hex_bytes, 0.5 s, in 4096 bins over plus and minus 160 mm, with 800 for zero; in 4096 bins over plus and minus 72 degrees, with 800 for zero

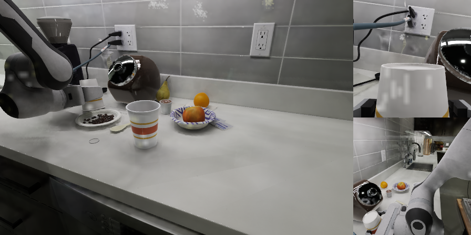R -337 218 744, 35 13 93, 93 -15 -33, 75. Camera 296, 0 41 91, 100 0 0

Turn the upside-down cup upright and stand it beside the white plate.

8697927FC81183E879138
